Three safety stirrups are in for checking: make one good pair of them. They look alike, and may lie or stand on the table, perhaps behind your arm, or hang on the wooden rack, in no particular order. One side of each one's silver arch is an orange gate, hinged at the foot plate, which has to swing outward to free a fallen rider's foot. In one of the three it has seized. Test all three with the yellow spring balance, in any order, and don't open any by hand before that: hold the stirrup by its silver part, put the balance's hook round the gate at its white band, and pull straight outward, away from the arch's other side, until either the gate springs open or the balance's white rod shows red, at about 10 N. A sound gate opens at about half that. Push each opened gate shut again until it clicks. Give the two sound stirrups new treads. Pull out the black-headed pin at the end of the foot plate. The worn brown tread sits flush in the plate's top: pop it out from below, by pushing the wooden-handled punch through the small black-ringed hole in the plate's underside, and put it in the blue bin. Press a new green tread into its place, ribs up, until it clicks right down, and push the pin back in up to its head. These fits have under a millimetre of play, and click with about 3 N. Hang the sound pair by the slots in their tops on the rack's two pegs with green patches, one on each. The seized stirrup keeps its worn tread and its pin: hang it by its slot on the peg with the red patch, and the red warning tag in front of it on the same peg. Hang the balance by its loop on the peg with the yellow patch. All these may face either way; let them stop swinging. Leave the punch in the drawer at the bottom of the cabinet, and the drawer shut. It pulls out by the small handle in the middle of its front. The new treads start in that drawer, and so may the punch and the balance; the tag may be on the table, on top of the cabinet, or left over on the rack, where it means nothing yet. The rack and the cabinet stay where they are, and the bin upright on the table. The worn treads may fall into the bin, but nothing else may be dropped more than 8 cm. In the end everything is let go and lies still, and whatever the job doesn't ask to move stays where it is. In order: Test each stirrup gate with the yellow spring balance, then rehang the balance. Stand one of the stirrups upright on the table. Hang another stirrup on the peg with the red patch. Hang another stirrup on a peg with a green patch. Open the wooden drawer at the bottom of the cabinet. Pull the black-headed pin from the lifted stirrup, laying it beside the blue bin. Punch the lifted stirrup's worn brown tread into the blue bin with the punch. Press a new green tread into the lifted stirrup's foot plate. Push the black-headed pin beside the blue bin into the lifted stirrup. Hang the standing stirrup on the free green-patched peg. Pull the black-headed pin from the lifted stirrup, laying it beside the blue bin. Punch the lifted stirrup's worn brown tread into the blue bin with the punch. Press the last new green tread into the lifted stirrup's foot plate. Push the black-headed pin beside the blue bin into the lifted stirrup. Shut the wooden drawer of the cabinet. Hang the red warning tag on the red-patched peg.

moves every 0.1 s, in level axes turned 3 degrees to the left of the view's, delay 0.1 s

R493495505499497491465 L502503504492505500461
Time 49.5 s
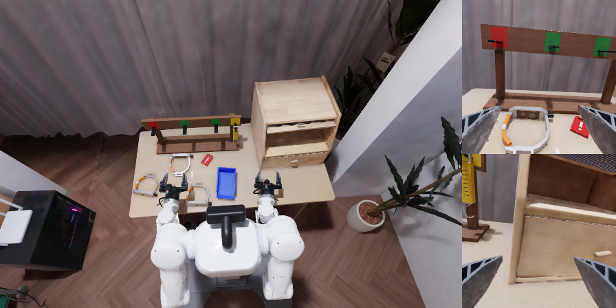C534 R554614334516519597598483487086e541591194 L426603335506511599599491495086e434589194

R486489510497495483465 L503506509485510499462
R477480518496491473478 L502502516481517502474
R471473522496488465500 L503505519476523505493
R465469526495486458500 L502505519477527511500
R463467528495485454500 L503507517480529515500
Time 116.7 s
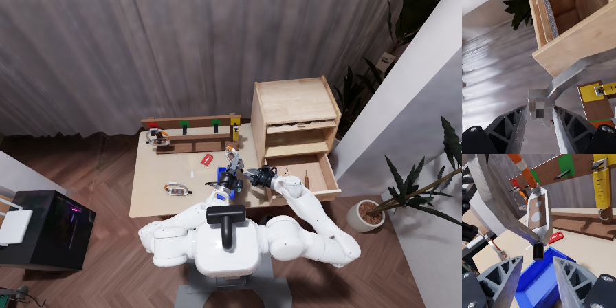C534 R518592325422533552562541567036e604563221 L507557333541476588482592534026e408587249

R489505508
R489505507
R493502504
R498500502
R500500501500501500464
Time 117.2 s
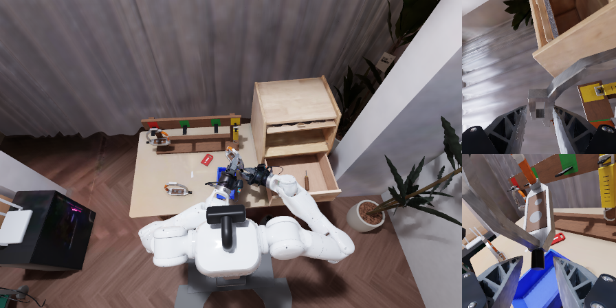C534 R514594328421533552562541567036e602568225 L507557333541476588482592534026e408587249

R500500500500501500464
R499500499500500500478
R500500499500500500486
R500500499500500500486
R500500499500500500486
hold
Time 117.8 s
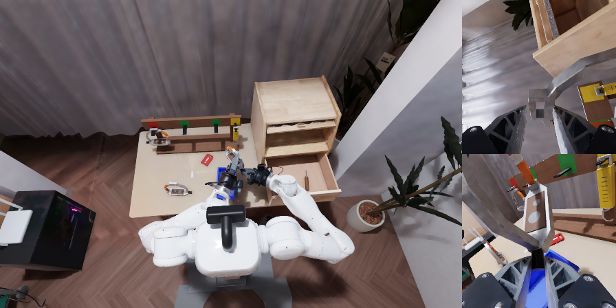C534 R514594328422533553563541567015e602568224 L507557333541476588482592534026e408587249

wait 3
R501500498
R503500496
R504501495
R504501495
R504501495
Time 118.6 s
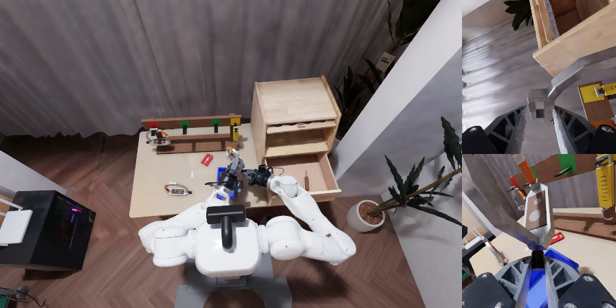C534 R515594327422533553563541567015e603566223 L507557333541476588482592534026e408587249

R504501495
R503501497
R503501497
R504501496
R503500497
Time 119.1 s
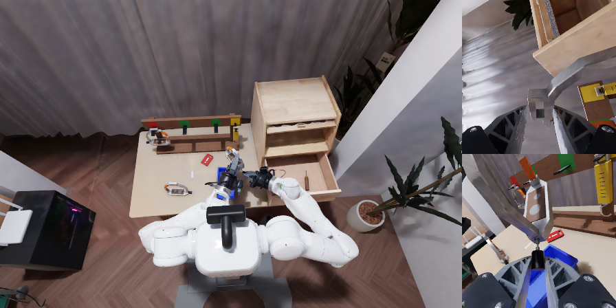C534 R517595324422533553562541566015e603565220 L507557333541476588482592534026e408587249

hold
hold
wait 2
R505503494
R510507487
R514511481
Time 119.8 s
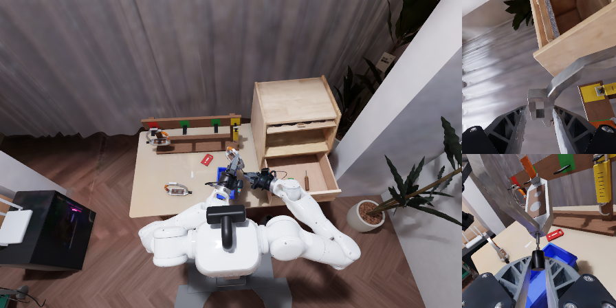C534 R519596322422533553562541567015e604563217 L507557333541476588482592534026e408587249

R516511479
R517513477499500499490
R518514476
R516515482496505486490
R514516488493510473490
